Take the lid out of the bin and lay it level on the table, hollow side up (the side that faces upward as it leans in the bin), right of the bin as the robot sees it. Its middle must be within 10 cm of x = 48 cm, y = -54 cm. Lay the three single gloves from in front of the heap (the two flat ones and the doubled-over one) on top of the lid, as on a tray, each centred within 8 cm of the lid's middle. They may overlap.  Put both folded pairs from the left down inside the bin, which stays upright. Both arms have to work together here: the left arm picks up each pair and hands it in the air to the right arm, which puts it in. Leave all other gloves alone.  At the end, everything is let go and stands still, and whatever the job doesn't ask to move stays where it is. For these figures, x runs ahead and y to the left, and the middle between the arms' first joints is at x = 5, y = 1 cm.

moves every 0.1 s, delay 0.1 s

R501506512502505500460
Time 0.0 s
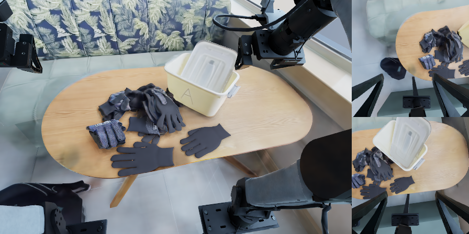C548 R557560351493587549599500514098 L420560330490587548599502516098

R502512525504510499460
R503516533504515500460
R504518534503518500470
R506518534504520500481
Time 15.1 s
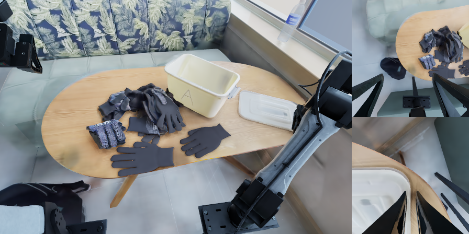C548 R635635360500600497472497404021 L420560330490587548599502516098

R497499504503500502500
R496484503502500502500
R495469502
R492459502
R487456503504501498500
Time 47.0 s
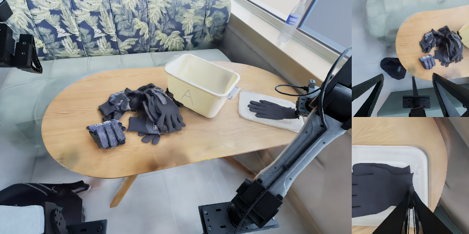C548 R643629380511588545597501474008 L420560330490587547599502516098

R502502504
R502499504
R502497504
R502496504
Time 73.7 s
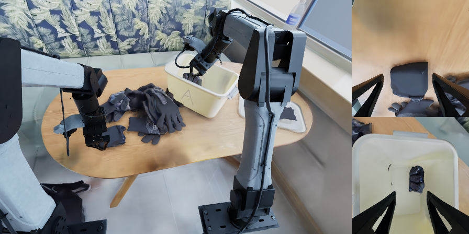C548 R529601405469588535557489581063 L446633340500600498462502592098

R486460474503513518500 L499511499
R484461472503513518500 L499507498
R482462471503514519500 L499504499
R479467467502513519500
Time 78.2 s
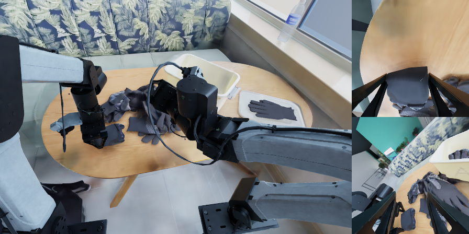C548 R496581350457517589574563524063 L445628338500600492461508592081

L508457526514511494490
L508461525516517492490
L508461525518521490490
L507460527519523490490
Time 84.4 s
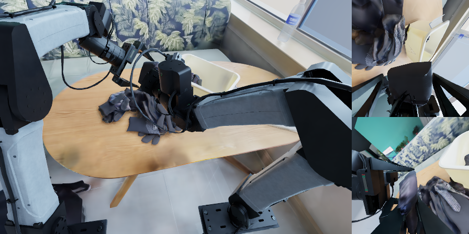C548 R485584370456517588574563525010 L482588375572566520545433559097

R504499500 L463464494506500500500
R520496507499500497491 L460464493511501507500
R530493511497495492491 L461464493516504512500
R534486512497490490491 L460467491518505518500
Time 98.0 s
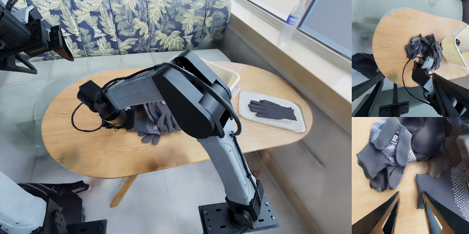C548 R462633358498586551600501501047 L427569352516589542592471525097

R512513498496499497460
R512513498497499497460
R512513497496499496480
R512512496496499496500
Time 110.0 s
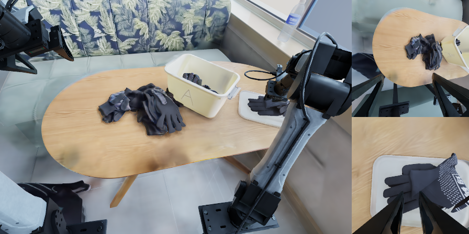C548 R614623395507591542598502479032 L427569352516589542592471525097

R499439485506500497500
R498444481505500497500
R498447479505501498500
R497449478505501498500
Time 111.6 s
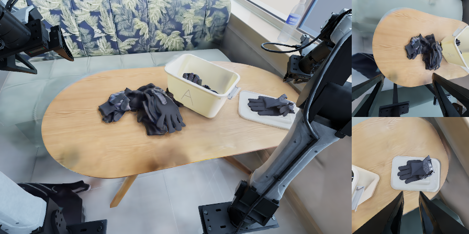C548 R610587379510588546598500479032 L427569352516589542592471525097

R499500499
R499503499
R500503499
R500503499
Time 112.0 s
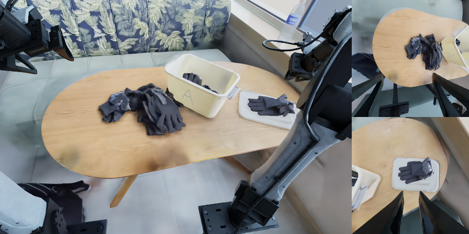C548 R610586379510588547598500479032 L427569352516589542592471525097

R500503499
R500503499
R500503499
R500502499
R500502500
R500502500
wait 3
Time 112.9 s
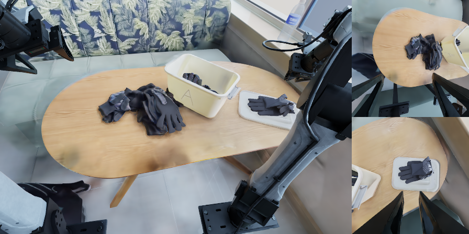C548 R610586379509588547598500479032 L427569352516589542592471525097

hold
hold
hold
hold
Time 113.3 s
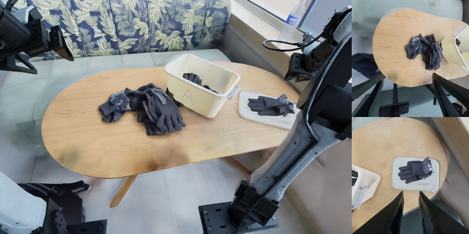C548 R610586379509588547598500479032 L427569352516589542592471525097

hold
hold
hold
hold
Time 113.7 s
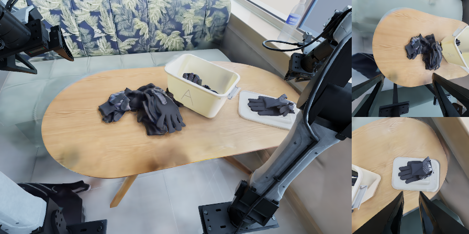C548 R610586379509588547598500479032 L427569352516589542592471525097

done
